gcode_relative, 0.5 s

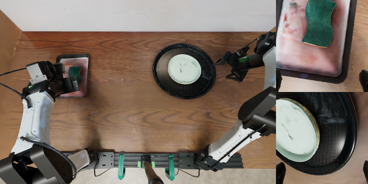R 410 -366 144, 21 34 -92, -53 -75 -40, 90. L 334 374 138, 48 9 -87, 20 -98 1, 91. Camera 63 35 789, 34 1 -94, 1 -100 0

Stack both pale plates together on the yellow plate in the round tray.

M2
